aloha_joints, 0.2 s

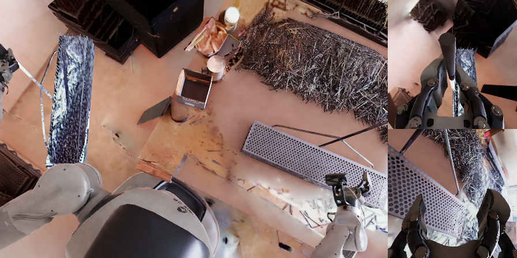R joints -76 -44 80 -80 -98 -28 6, 603 -395 222, 89 21 -40, 44 -54 72, 86. L joints -6 71 -4 -127 9 3 -37, 136 695 500, 65 64 -42, 64 -75 -15, 11. Camera 175 5 1265, 17 15 -97, 65 -76 0
[-0.097, 1.236, -0.068, -2.211, 0.162, 0.056, -0.654, 0.08, -1.322, -0.769, 1.394, -1.402, -1.715, -0.484, 0.112, 0.69]

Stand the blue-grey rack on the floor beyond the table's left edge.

[-0.112, 1.258, 0.045, -2.264, 0.253, 0.151, -0.596, 0.00, -1.239, -0.780, 1.311, -1.298, -1.817, -0.459, 0.049, 0.66]
